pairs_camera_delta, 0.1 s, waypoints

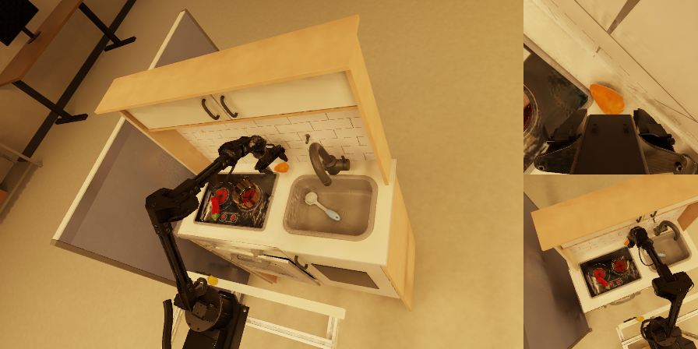R 43 -32 920, 50 29 82, 72 -66 -21, 48. Camera 744, -46 -49 -74

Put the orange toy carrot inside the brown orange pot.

position x=+14 y=+9 z=+20 rotation rx=-0.7 ry=+0.0 rz=-0.1 grip=+1
